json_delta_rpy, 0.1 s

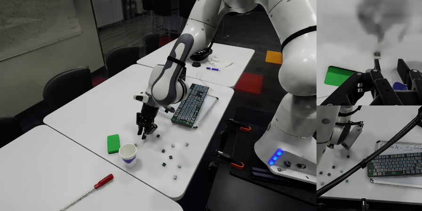R 529 97 64, 13 39 -91, -92 39 3, 34. Camera 154 567 689, 41 -68 -60, -87 -50 -2

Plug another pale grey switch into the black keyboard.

{"arm": {"position": {"x": 4.0, "y": 5.7, "z": -5.6}, "rotation": {"roll": -0.7, "pitch": -0.1, "yaw": -0.8}, "grip": 0.38}}
